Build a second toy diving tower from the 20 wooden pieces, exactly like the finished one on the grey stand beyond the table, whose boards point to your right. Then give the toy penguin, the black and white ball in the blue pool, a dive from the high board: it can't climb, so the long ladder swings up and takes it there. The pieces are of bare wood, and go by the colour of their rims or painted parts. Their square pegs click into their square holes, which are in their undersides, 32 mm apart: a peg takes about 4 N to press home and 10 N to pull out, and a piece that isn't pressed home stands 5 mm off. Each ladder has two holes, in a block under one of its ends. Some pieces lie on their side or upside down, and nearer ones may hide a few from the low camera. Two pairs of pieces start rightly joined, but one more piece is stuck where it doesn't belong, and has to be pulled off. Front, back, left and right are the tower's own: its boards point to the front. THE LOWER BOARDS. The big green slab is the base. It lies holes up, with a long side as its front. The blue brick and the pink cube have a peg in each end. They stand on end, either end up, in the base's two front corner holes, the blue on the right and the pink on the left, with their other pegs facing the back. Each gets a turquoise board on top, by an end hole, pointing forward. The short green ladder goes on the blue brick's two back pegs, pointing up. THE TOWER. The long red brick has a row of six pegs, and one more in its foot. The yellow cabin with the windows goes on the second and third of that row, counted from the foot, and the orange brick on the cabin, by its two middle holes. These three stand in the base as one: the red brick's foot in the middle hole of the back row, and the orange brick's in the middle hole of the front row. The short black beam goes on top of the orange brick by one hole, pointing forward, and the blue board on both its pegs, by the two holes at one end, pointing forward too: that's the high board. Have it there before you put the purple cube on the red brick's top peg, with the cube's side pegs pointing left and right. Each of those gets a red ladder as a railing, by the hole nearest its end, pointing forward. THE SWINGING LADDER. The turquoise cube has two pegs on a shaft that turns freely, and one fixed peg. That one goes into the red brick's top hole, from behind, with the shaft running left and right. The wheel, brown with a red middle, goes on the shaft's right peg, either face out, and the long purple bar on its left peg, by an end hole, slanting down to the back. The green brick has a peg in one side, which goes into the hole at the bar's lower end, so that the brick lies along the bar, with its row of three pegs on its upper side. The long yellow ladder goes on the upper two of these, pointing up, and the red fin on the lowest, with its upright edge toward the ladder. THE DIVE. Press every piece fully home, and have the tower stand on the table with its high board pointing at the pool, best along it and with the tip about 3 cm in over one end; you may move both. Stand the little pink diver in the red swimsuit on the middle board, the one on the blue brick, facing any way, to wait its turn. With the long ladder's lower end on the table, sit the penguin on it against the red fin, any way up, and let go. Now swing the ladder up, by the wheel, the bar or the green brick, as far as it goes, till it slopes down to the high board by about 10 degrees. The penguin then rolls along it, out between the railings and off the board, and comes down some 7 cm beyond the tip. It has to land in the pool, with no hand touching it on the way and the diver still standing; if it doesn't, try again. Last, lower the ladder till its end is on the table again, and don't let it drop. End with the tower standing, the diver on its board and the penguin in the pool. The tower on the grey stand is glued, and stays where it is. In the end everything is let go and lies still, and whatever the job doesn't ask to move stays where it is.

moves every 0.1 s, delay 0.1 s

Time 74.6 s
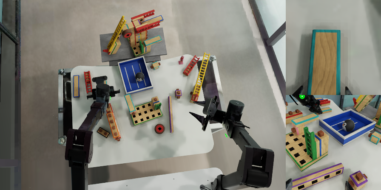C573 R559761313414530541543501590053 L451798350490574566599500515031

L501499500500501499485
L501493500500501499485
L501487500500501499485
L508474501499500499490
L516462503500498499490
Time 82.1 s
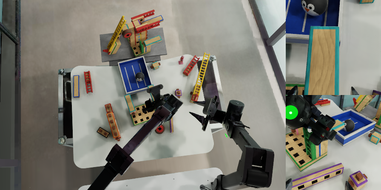C573 R559761313414530541543501590053 L518779330479575563595500532052

L499467481500500501500
R495500504501498497500 L475470502497501501500
R491499508502497495500 L451478525494502501500
R479500517506494488500 L434489538492502501500
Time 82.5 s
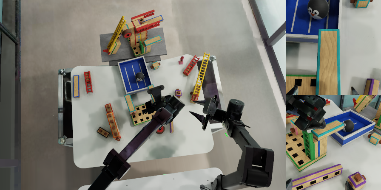C573 R558760314414531539541498591053 L513768329481577561595500531052

R469502524508492482500 L431492537492503501500
R454501526513487475500 L438492530494506500500
R445501525515484470500 L444493526494509499500
R437501516518480468500 L441496526496508499500
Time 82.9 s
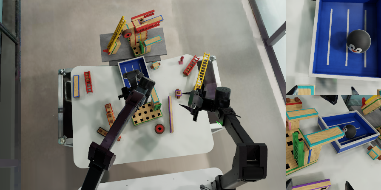C573 R541759325418549531521475595053 L486766343482582554596503528052

R437502508519478467500 L438500525496507499500
R438503497520476467500 L436503522497507499500
R439503491521474467500 L437505519498508499500
R441506483521471467500 L437509515499508499500
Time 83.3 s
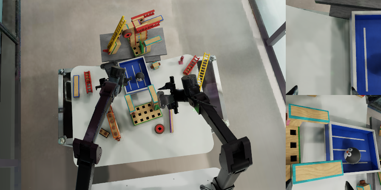C573 R515758326433571522476452584053 L460769352486585550597503523052

R443508477522469467500 L438510513500508499500
R447510469523468467500 L437512510501508499500
R450510465523466467500 L437514509501509499500
R454509461524465468500 L438516505502509499500
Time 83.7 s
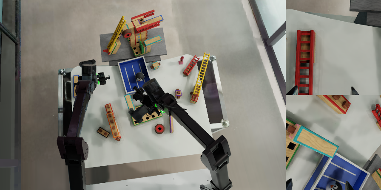C573 R491760315456587519426452548053 L435775355491586550599501516052

R459509458524464468500 L437519503502508499500
R464508453525463468500 L450524502501507500500
R466507451525463468500 L463524505502507500500
R475510461522469473500 L486521508502506499500
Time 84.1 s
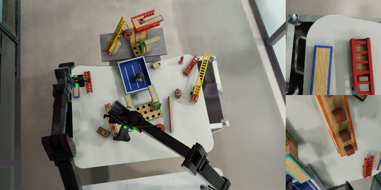C573 R472762297477593530403478493053 L411782356493585552599501512052

R483513472518475478500 L501517510501504499500
R495514493511487487500 L506508508501503499500
R502512509506496494500 L505501506
R504506512504500498500 L502499503
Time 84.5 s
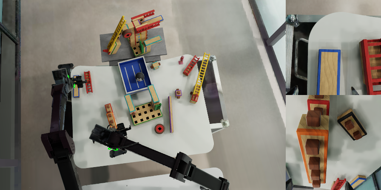C573 R466768289485592536405497468053 L411786357495585552600501509052

R503502508504501498500 L502500502
R503499504503501498500 L502501502
R502498501 L502501502
R503498502 L501501501
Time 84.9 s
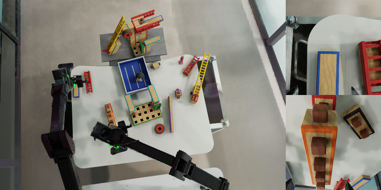C573 R467769291485592537405497469053 L412786358495585552600500508052

R503498502
R502498502
hold
hold
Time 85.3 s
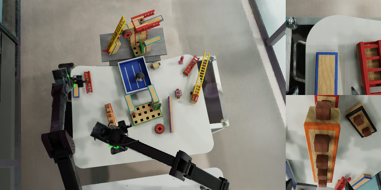C573 R467768292487591539405499470053 L412786358496585553600500508052

hold
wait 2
R498511504
R497522509
R495529513
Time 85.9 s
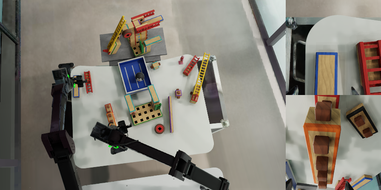C573 R467772292487591539405499470053 L412786358496585553600500508052

R495529513
R495521511 L500510506
R495514508 L500521511
R496507504 L500528514
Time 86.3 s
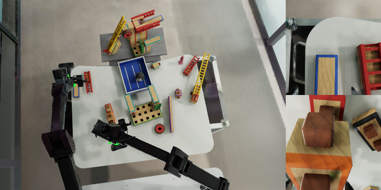C573 R467781297489591539404501470053 L411790360496585553600500508052

R497501501 L500527515
R497497500500499501462 L500518513
R497495500500499502462 L500512508
R498496500500499501475 L500506504
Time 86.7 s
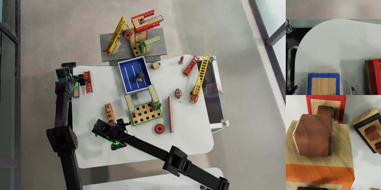C573 R466781297488591539405500470032 L411798365496585553600500507052

R499497500500499501485 L501502501
R499492499500500501485 L501499499499499500463
R500487499500500500485 L500497500500499500463
R505473493501499497490 L500497499500499500475
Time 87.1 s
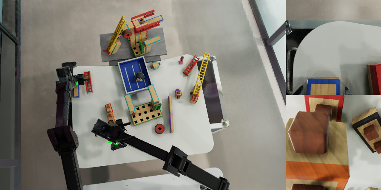C573 R466780296489592538405501470032 L411799365496585553600500507031

R509462488504498495490 L500498499500499500485
R527460473510494485490 L500492499499500500485
R541458461516491478490 L501486499499500500485
R551459459521488473490 L506474494498506502490
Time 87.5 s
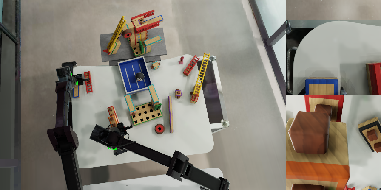C573 R474769286501589546409520464032 L411797365496585553600500507031

R554462462522486472490 L511466487495511504490
R559462470526484471490 L526461471491530508490
R561460475529482471490 L539463457488545511490
R552462481528481474490 L545473445486554510490
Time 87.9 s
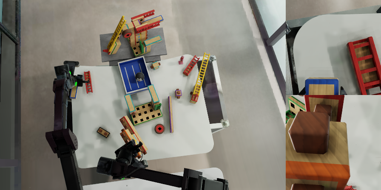C573 R495757270518570569433560457032 L418785356504590544597507476031

R543466486526482478490 L545480440487556508490
R529474494520487486490 L541486436489555505490
R518479499515490490490 L539488434491555503490
R508484503510495496490 L539493434493554499490
